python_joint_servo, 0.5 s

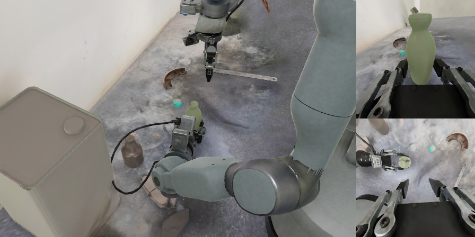R joints 27 68 -92 102 149 -30 52, 363 -38 235, 0 0 -100, 49 -87 0, 55. L joints 61 -69 -5 -53 -9 -32 50, 373 27 76, 34 -90 -28, -93 -36 0, 54. Camera -25 701 890, 39 -58 -72, -83 -56 0
right.servo_j([0.471, 1.180, -1.612, 1.785, 2.600, -0.531, 0.904])
right.gripper.move(0.055)
left.servo_j([1.060, -1.205, -0.089, -0.932, -0.157, -0.567, 0.876])
left.gripper.move(0.054)

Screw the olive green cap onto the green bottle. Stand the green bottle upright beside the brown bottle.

right.servo_j([0.501, 1.197, -1.650, 1.785, 2.611, -0.517, 0.874])
right.gripper.move(0.056)
left.servo_j([1.248, -1.193, -0.219, -1.082, -0.183, -0.513, 0.608])
left.gripper.move(0.014)
